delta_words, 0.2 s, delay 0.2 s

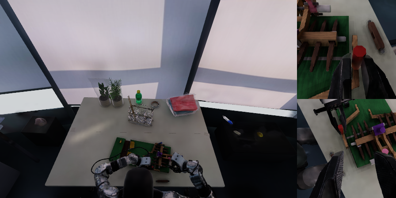R 161 881 298, -61 71 36, 52 1 86, 37. L 57 1006 314, 84 52 -15, -18 0 -98, 12. Camera 1073, 2 73 69, 100 -3 0

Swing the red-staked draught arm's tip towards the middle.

R right 0 tipaway 0 open 1 L right 2 up 1 away 2 ccw 1 tipright 1 close 12
